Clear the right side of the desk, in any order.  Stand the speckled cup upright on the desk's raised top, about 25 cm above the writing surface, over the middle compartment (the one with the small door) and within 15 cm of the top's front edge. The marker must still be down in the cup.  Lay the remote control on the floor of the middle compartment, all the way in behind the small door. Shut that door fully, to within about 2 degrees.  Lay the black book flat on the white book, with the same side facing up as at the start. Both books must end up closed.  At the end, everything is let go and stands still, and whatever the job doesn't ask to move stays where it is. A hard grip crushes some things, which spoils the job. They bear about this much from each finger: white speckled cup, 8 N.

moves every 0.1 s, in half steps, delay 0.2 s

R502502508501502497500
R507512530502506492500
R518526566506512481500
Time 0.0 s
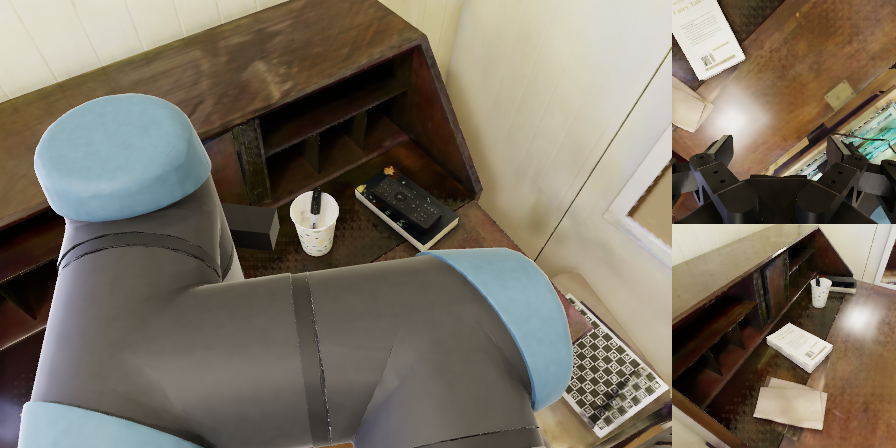C554 R473617291501600499599499486085

R528544608511522471500
R536562652516530459500
R540582688525538450500
R540600718534544442500
R534618737545550436500
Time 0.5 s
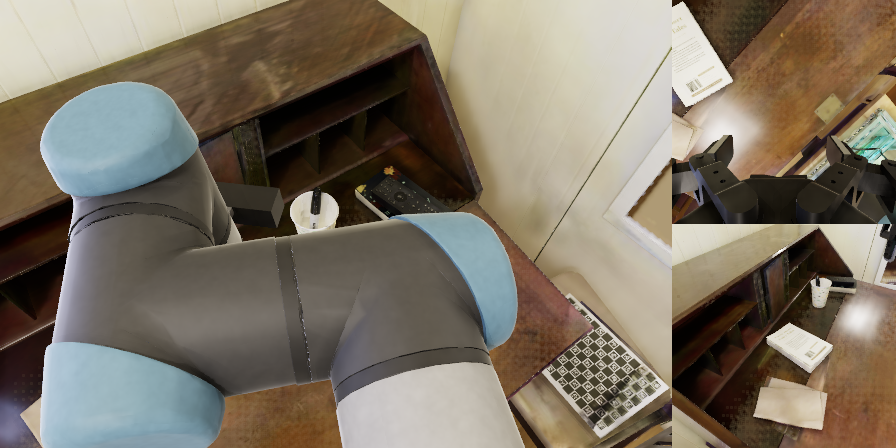C554 R476621302512599502597489478085

R524596685537540450500
R515606688544542448500
R507616686553542448500
R497632693566544445500
R488646689578544443500
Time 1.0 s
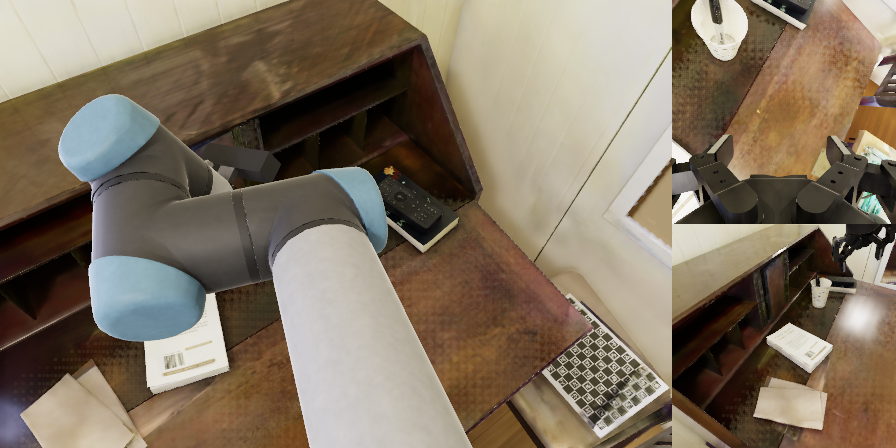C554 R481636334541590515583470452085

R477652670585542447500
R471650642589538451500
R464642609588532456500
R463630578584526463500
R463614550575520470500
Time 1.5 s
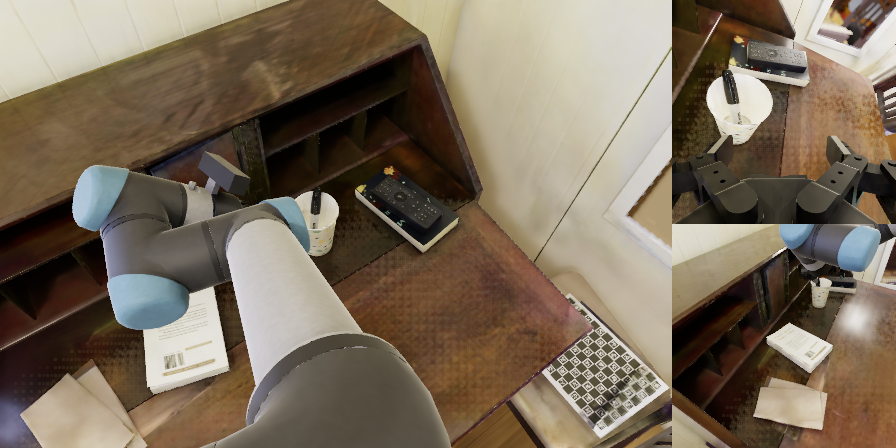C554 R480657361569564533560474424085

R468594529563514477500
R475568514546508484500
R483546507530504488500
R489528501517502493500
R496516500509500495500
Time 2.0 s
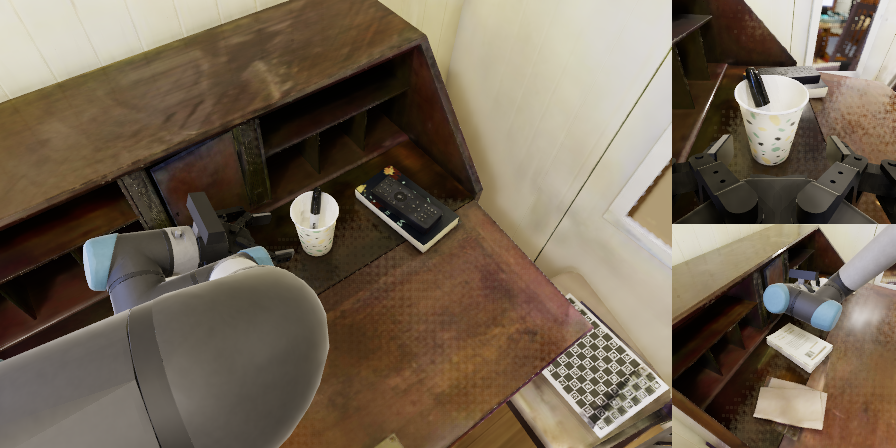C554 R475672369581540543549495413085

R497510499
R497506499
R499504498
R499504498
hold
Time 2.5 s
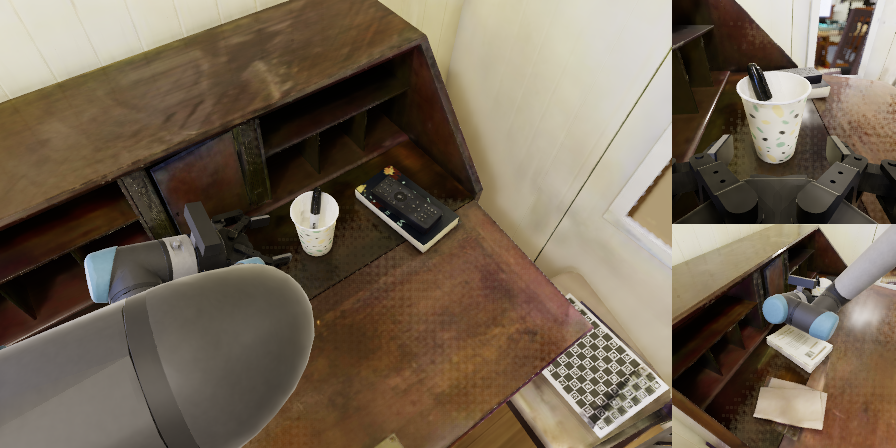C554 R474675370582534546548500412085

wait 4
R507504505
R525512520499502503500
R551522543
R578532562
R597534572
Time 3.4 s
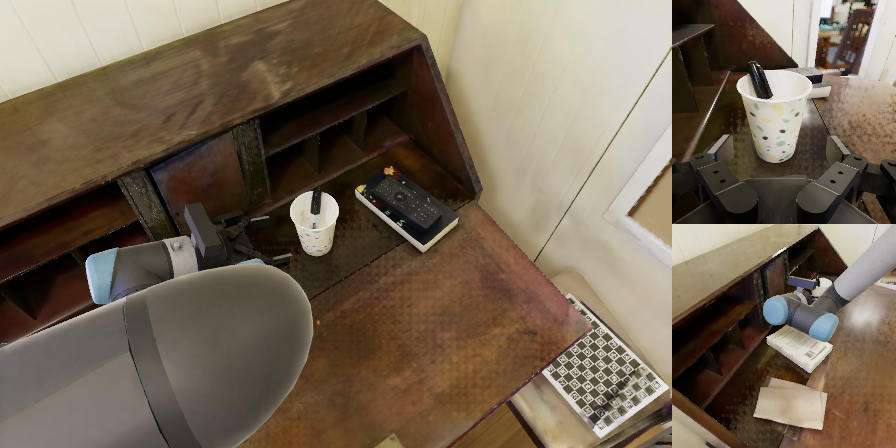C554 R475676370582534546549500413085

R603534571
R589526558
R563518540
R541510525
R522504515
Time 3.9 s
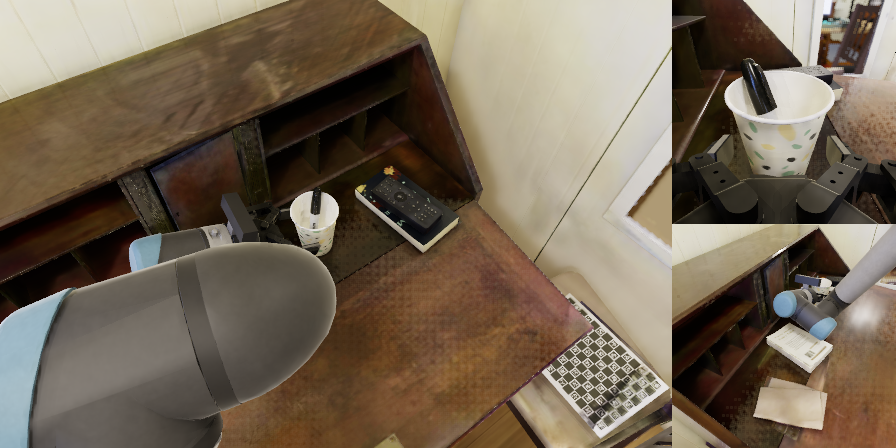C554 R487681379582535545548500412085

R512500509
R506500506
R505498504
R502498504
hold
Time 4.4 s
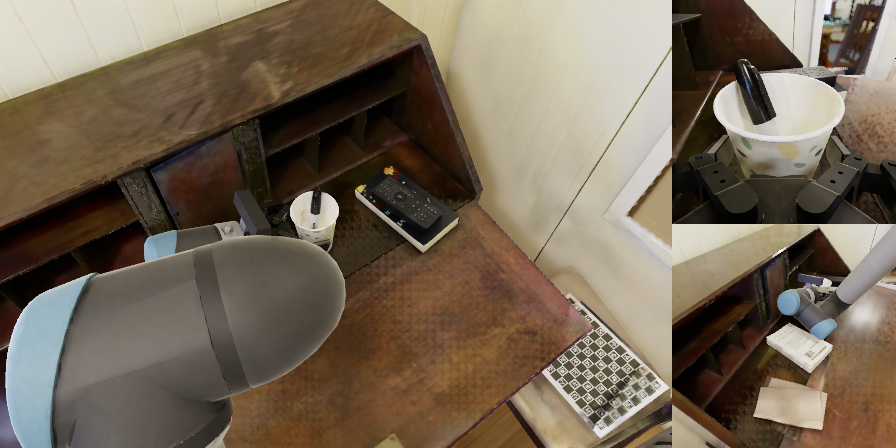C554 R491682381582535545548500412085

hold
hold
R500498500499500498493
R500496500499498498493
R500490500499498498493
R500486500
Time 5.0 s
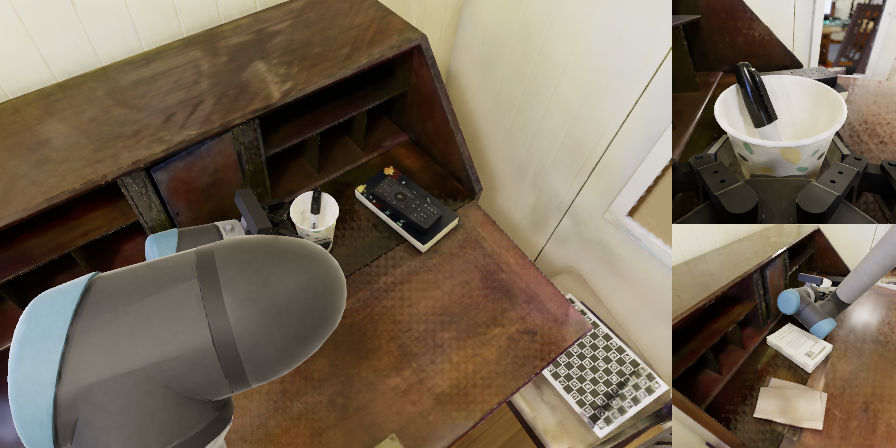C554 R491681382582535545548500412085

R499474498
R499464498
R499434498
R499410498
R496376500500488500500
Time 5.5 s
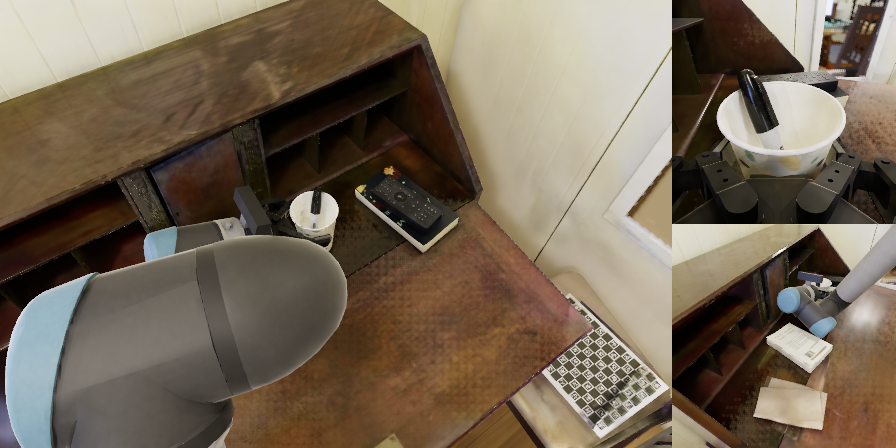C554 R491680382582534546549500413078

R489348501500478500500
R481336503500464500500
R474332507500452500500
R471334509502444499500
R468336508502438499500
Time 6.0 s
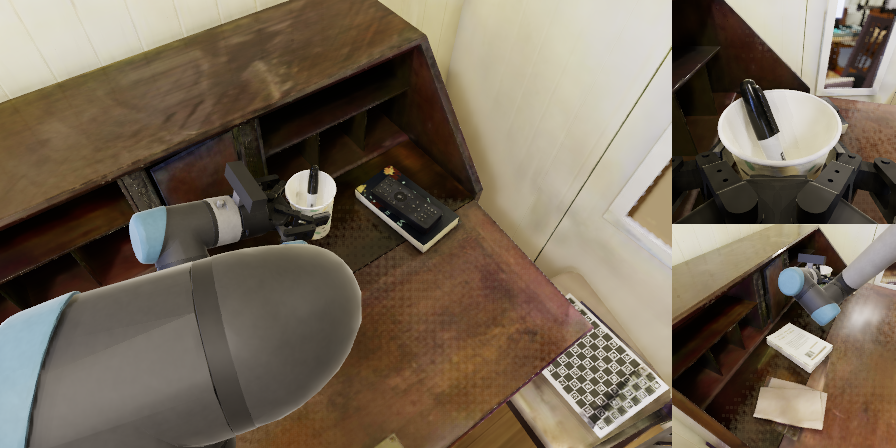C554 R490662383578535552555500417078

R466336509502436499500
R466336509502436499500
R465336508502436499500
R465336508502436499500
R464338506502436499500
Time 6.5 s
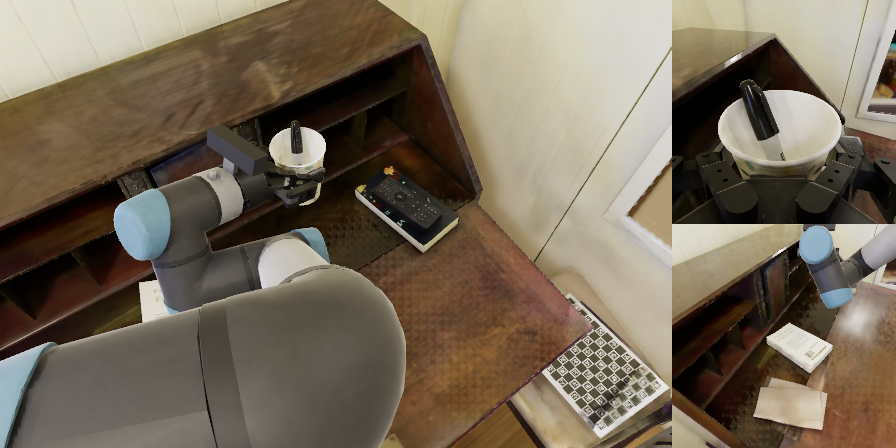C554 R485638385558535573578500438078

R464338506502434499500
R466350505502440499500
R468362504502444499500
R477400499502460499500
R485434497502474499500
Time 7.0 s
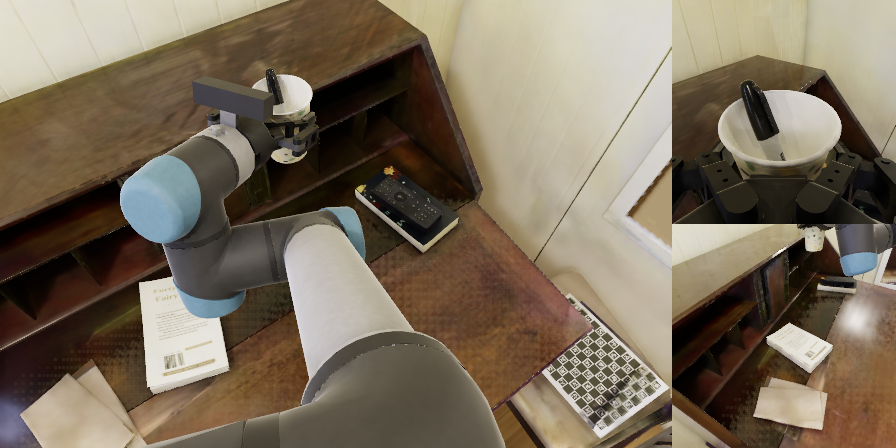C554 R480614387531535588594500466078

R491460496502484499500
R495478496502492499500
R498488496
R500492496
R500494496
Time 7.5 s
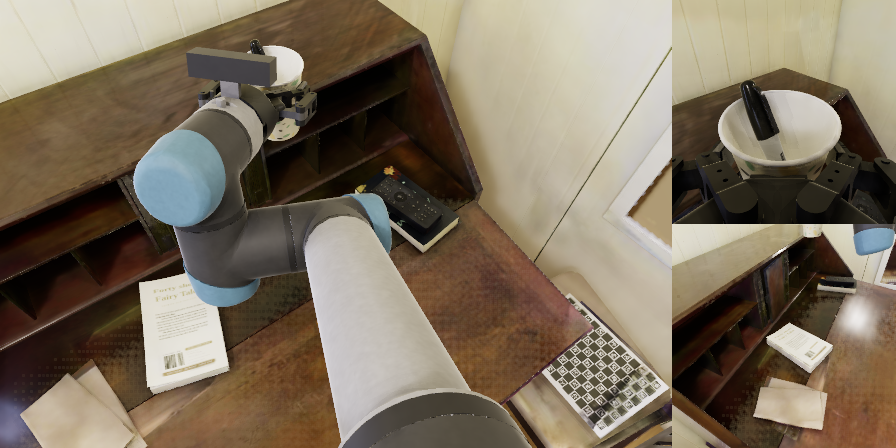C554 R478605388519534592598500480078

R501498497
hold
hold
hold
hold
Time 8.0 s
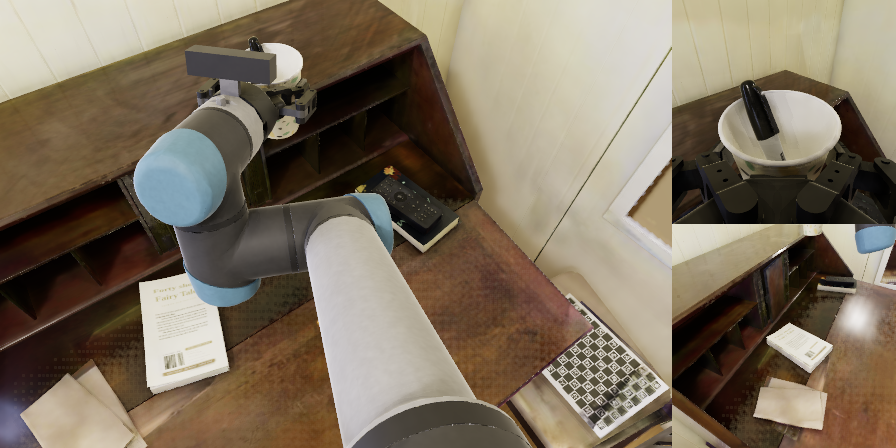C554 R477604387518534592598500481078

R472504515498492501500
R400512551498470501500
R306526587498442501500
R218538610498418501500
R254534592498430501500
R240538579500426500500
R283534553502438499500
R339526536502456499500
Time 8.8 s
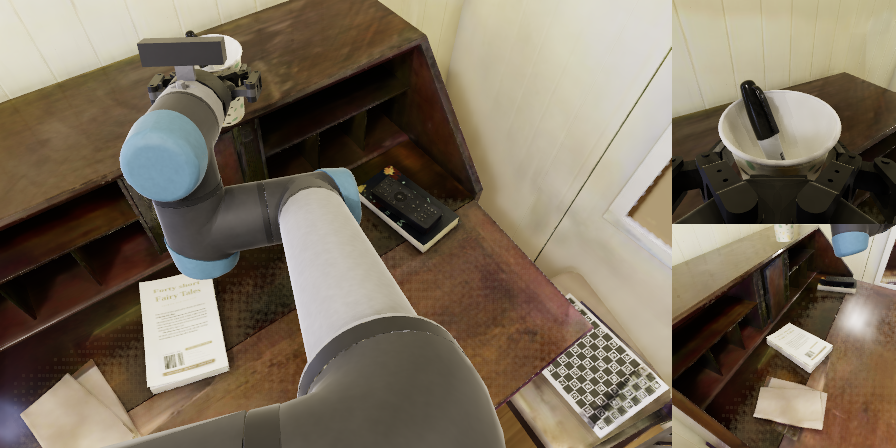C554 R455607397496535594600500505078

R395518521500470500500
R440510510500484500500
R467506507500492500500
R481504503
R489504504
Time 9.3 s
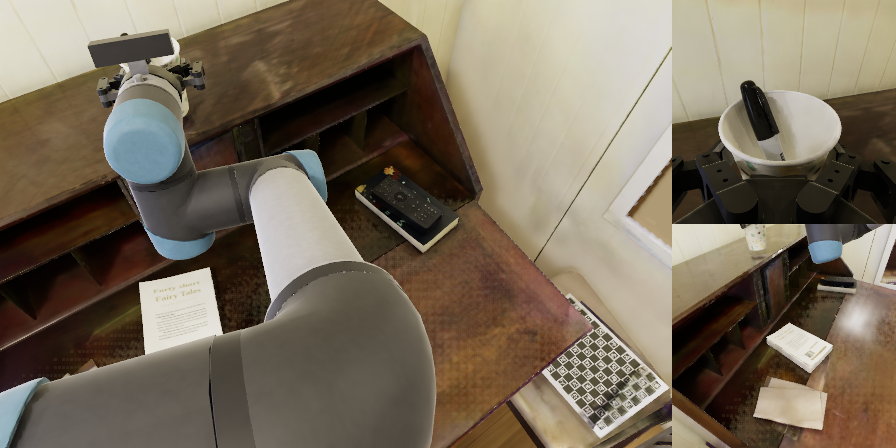C554 R430610404472534590596500529078

R492504502
R496504502
hold
hold
hold
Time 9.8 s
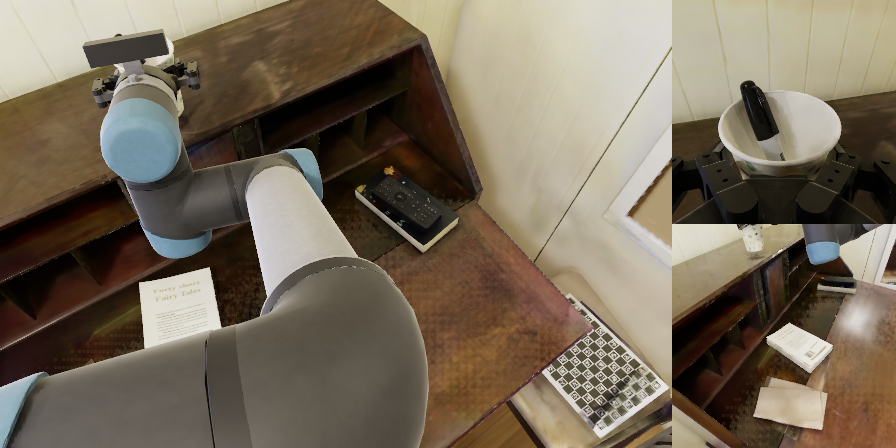C554 R427611404471534589595500531078

R502504499
R502510499
R502514499
R502516499
R502516499
R503516496
R503516496
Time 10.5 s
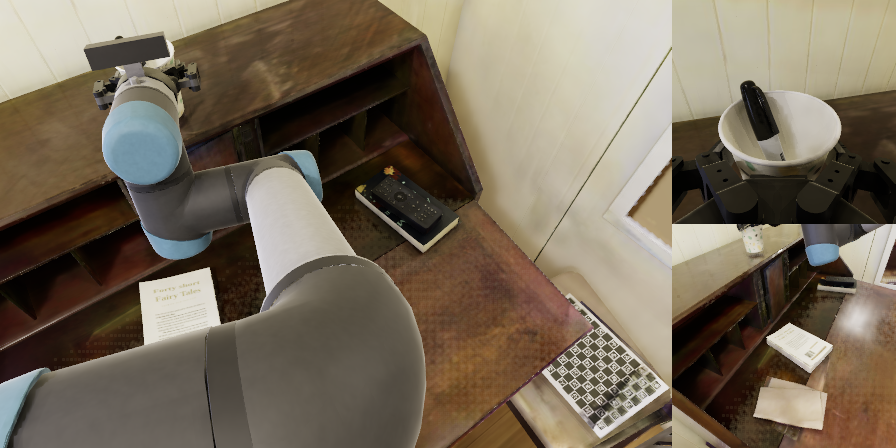C554 R427612404471534589595500531078

R504516495
R503516494
R503516494
R503514494
R504514495
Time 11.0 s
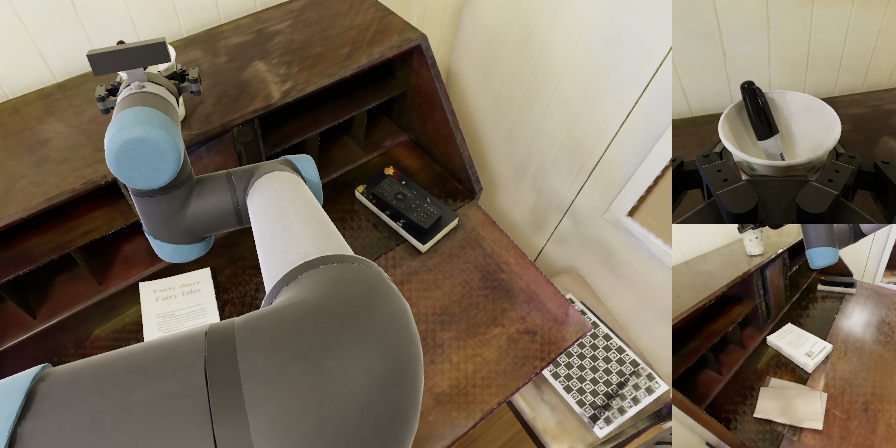C554 R427613404471534590595500531078

R504514495
R504514495
R504516495
R504516495
R504516495
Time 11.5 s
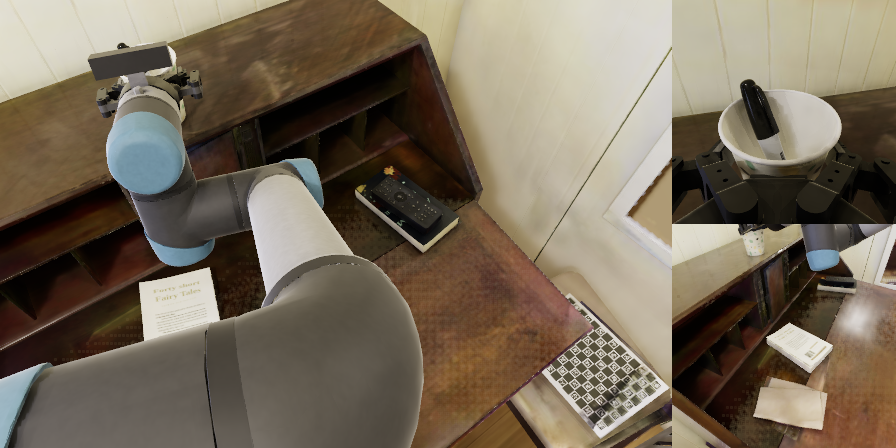C554 R428614404471534590595500531078

R504514495
R504514495
R504512495
R504510495500500500507
R504508495500500500507
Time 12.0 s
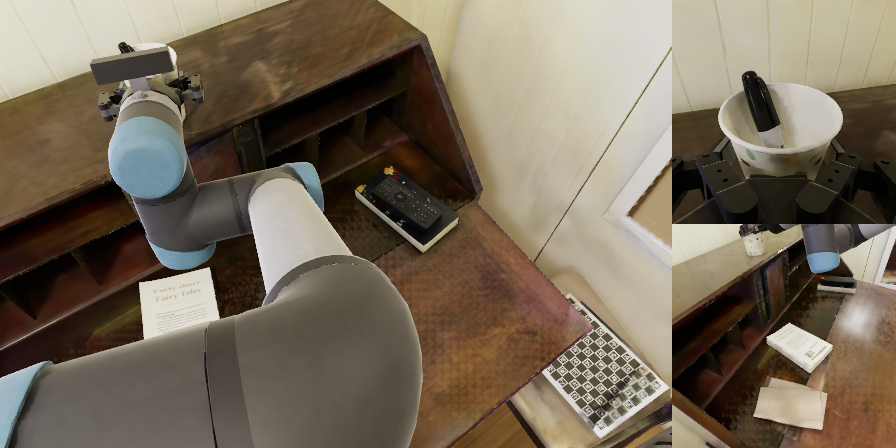C554 R428616403471534590595500531078

R504508495500500500507
R504506495499500498507
R504506498
R504504498
hold
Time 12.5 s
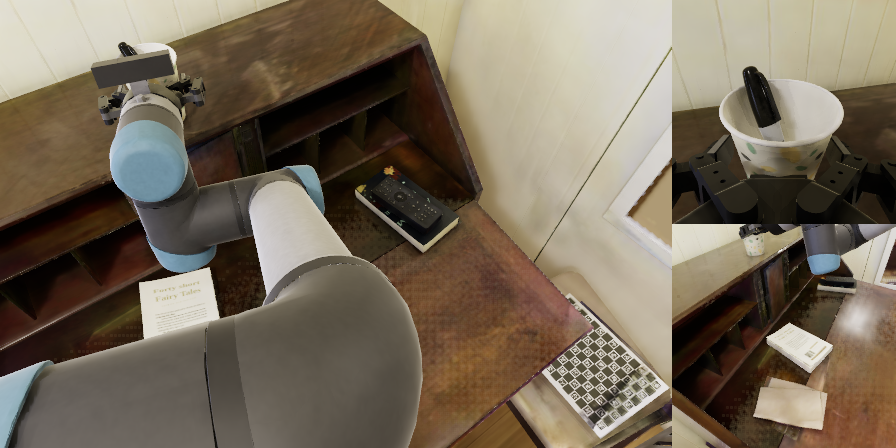C554 R428617403471534589595500531085

hold
hold
R502496499
R500496500
R500494500
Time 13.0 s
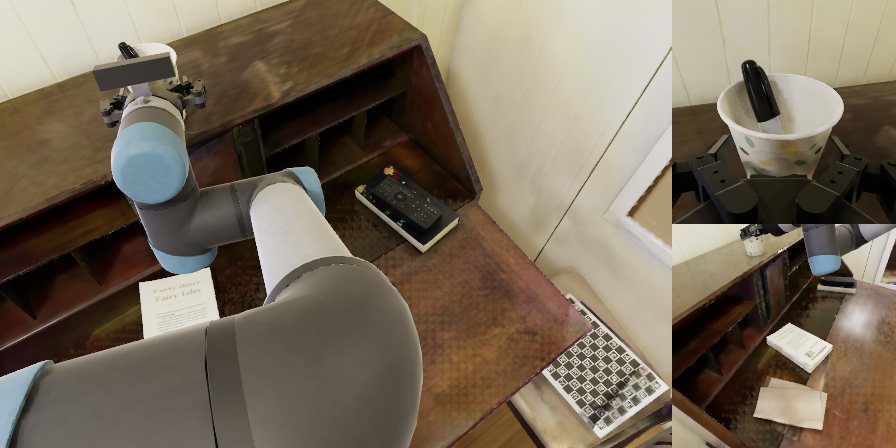C554 R428617402471535589595499531085

R500496500
R500496500
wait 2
R505504484
R517516445501500502500
R536532391504500503500
R550546342506500503500
R559550317506500503500
R552544334506500503500
R538532379
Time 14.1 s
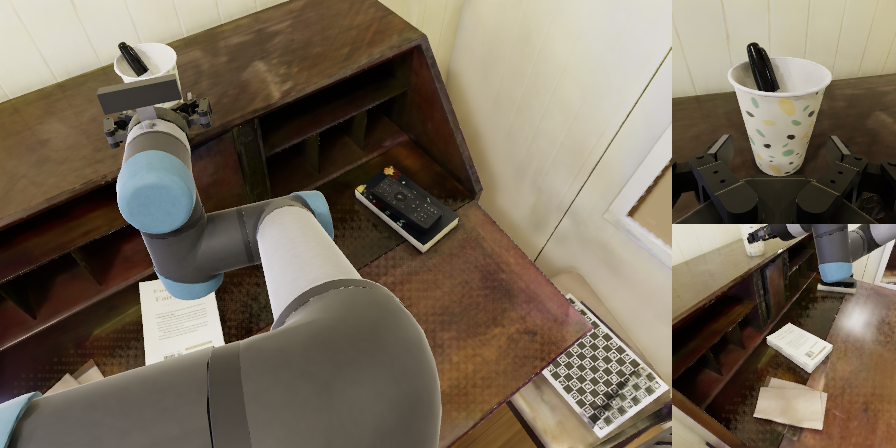C554 R432620392471533590595500531085

R524520423
R514512458
R506508478
R502504492
hold
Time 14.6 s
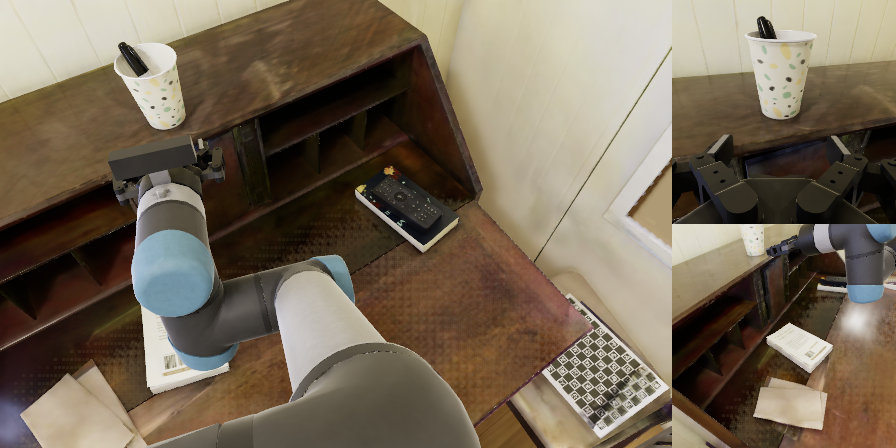C554 R437625374471531591595500531085

R497500506
R498498508
R498498508
R497498506
R497500506
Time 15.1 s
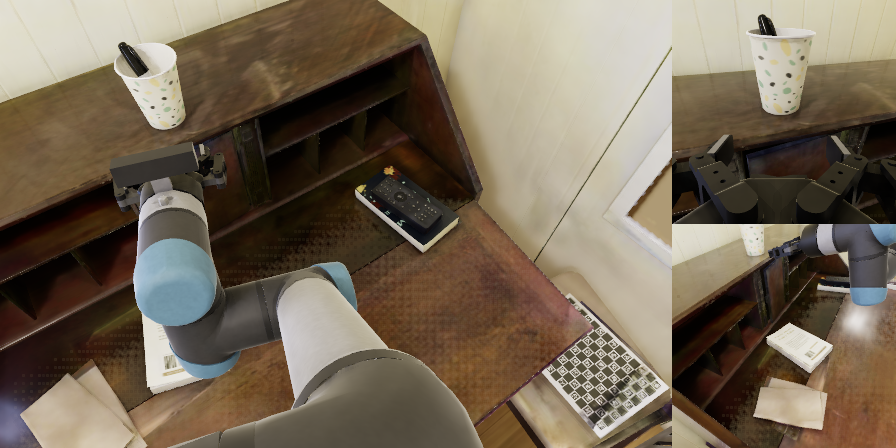C554 R438625373471530591595500531085

R497502504
hold
hold
hold
hold
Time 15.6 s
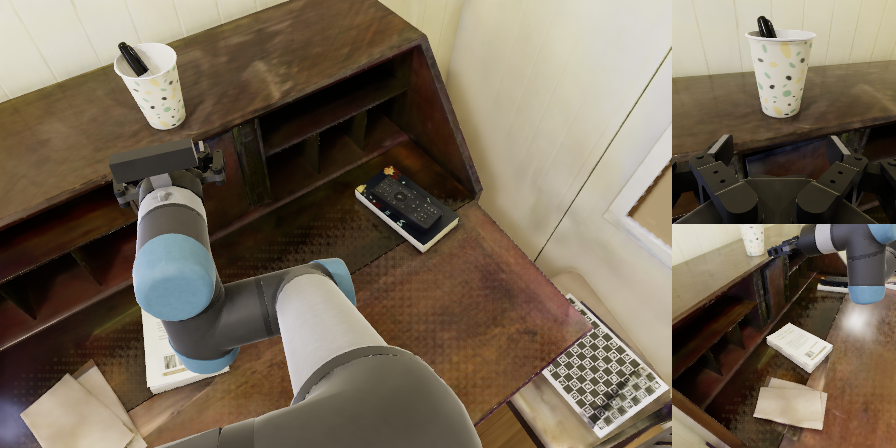C554 R437625374471531591595500531085

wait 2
R499518503
R492562511503500501500
R486620517505500502500
R484672516508500502500
R484694509508500502500
R488674502508500502500
R494626497
R497580495
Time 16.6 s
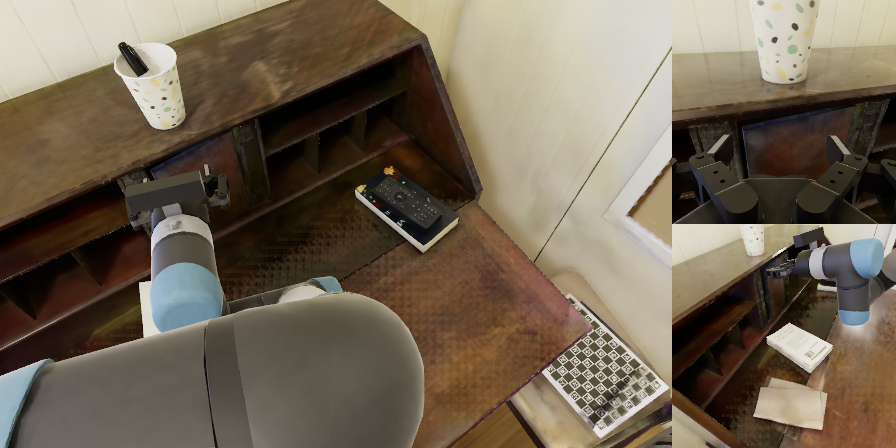C554 R435642376471528591595500531085

R500542496
R501522497
R499510498
R499506498
hold
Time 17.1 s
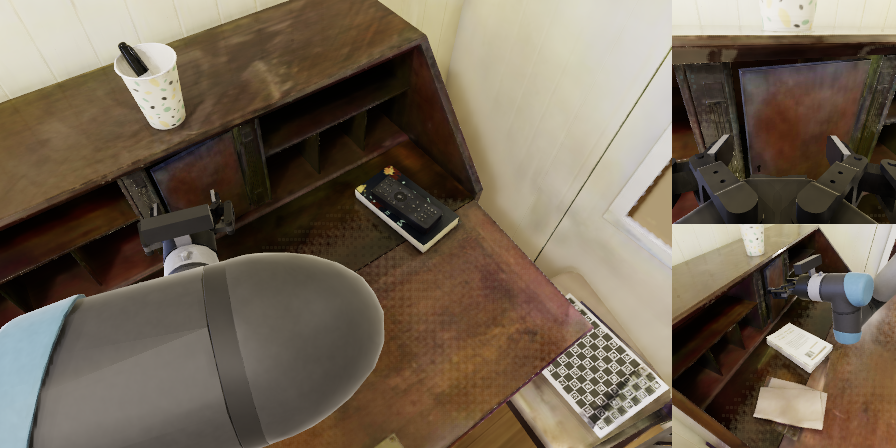C554 R435655376470526592595500531085

hold
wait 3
R499498510
R494498519
R493498529
R490498535
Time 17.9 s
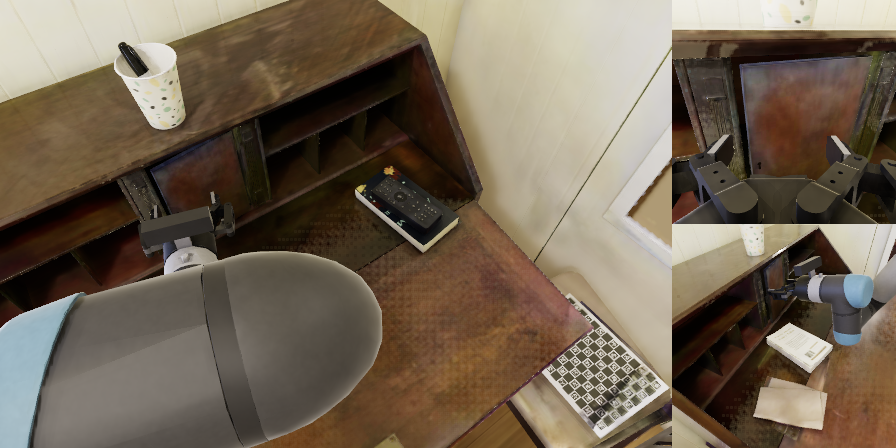C554 R435656376470526592595500531085

R490498535
R490498531
R497498527
R503498521
R508498518
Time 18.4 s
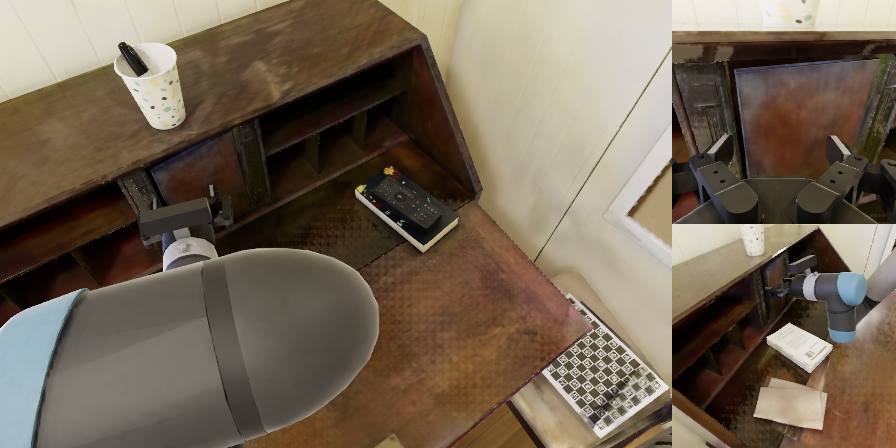C554 R433656380470526592595500531085

R514498517
R519498506
R524498494
R528498485
R529496477
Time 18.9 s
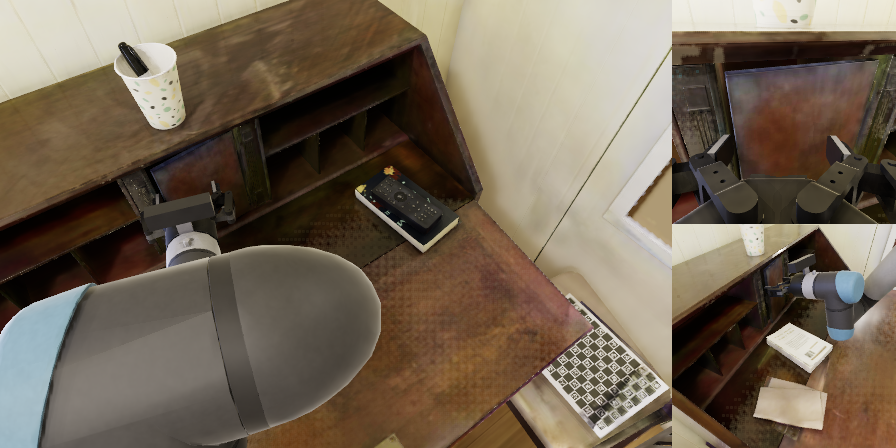C554 R434656382470526592595500531085

R532494475
R534494474
R537492475
R538492474
R539492476
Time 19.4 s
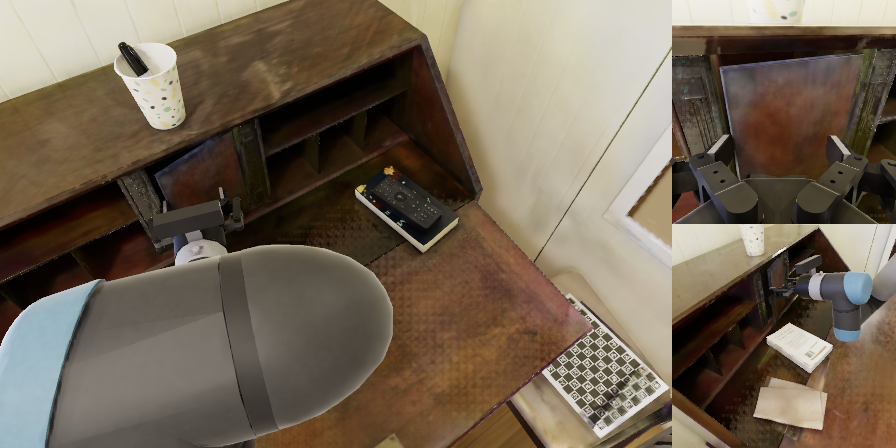C554 R438656378470526592595500531085

R542492477
R532492480500504500500
R522492481500508500500
R512492484500510500500
R503492485502512499500
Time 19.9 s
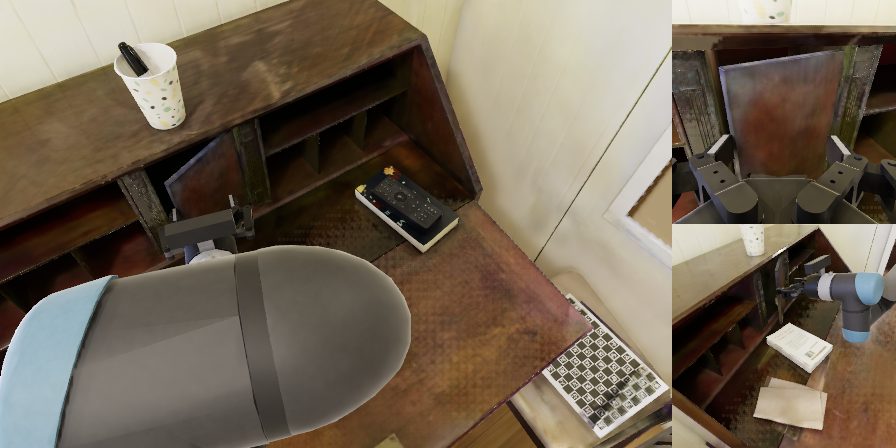C554 R443656374470526592595500531085

R497492486502512499500
R494492485502512499500
R491492491503514501500
R490492499503516501500
R489492506503516501500
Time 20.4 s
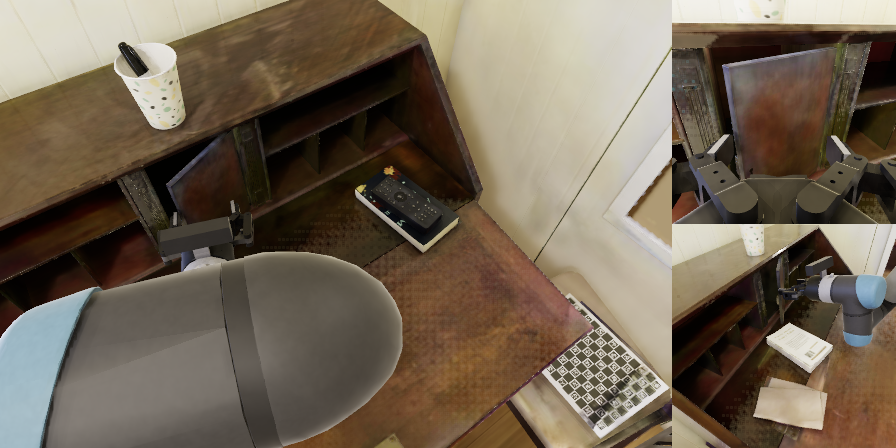C554 R443656372476527593597500525085

R488492511501516502500
R489494522500512500500
R489496529500508500500
R491496537
R491498542
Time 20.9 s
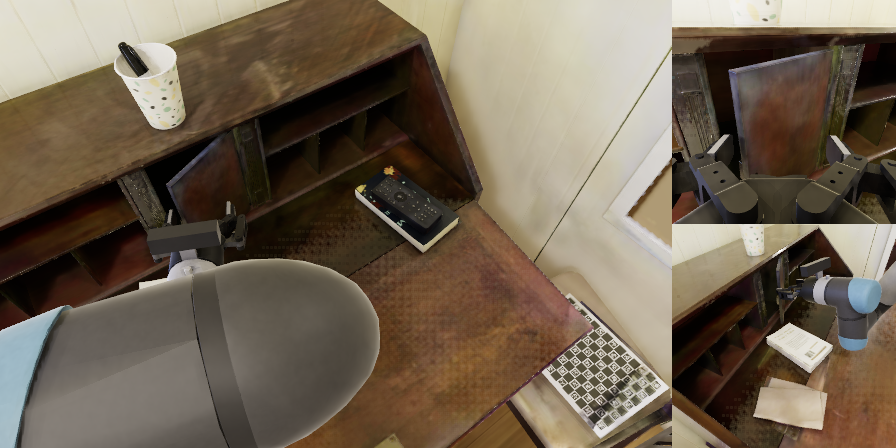C554 R442656373483526595598500518085

R503498526
R513498511
R525498495
R533498486
R533496482
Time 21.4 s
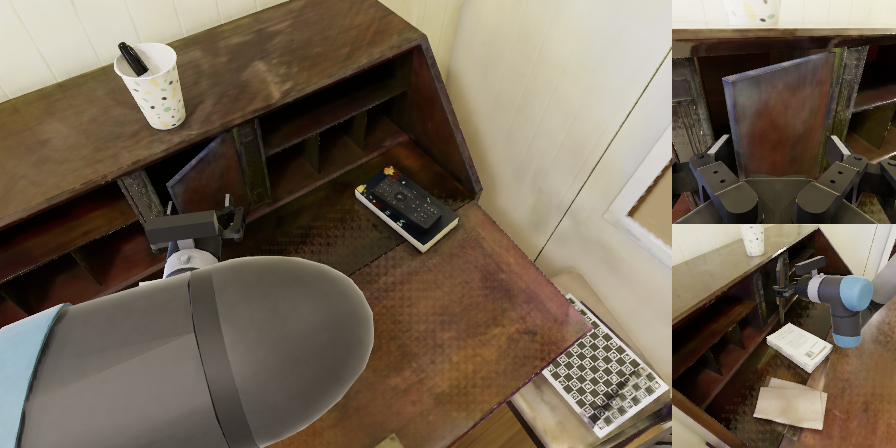C554 R441656376484526595599500516085

R537494480
R540492481
R542492481
R544490480
R540490482
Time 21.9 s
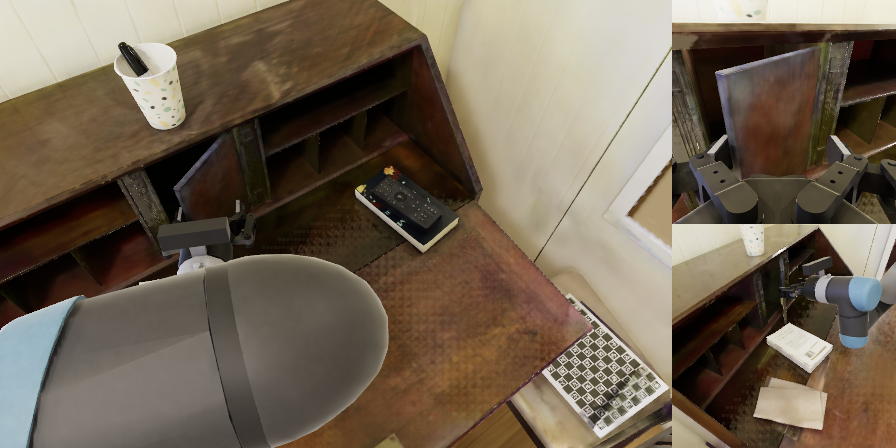C554 R446657374484527595599500516085

R541490484
R543490488
R546492488
R549492489
R543492490
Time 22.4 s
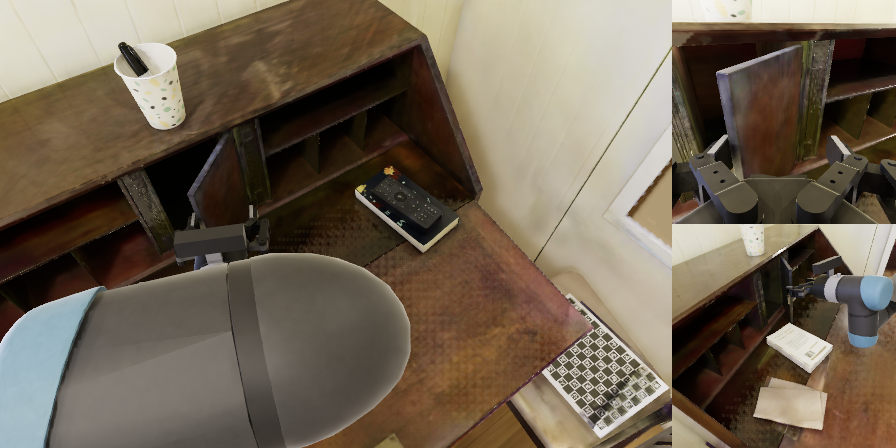C554 R452656371484527595599500516085

R545490494
R545490496
R547490499503498501500
R550490500503496501500
R544492501
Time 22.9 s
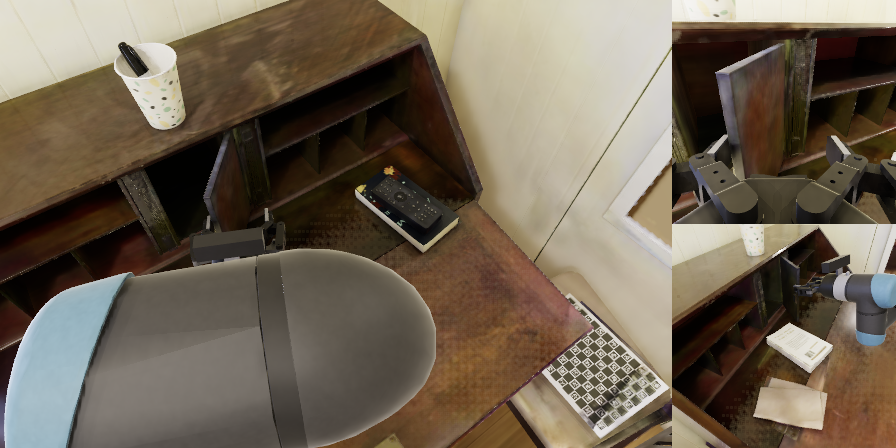C554 R459656369484527595599500516085

R544492505502494499500
R545492507
R547492511502494499500
R548492512502494499500
R543490511
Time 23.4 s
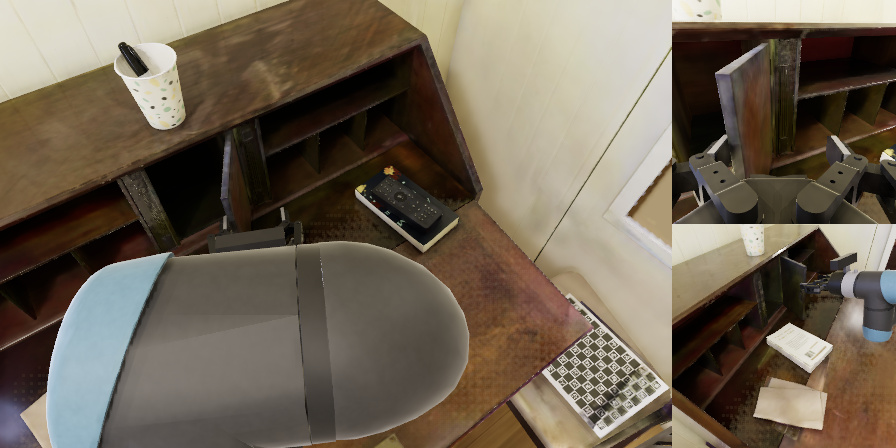C554 R465656370482527595598500519085

R542490514503494501500
R543490515
R544492517503494501500
R546492521502494499500
R539492517
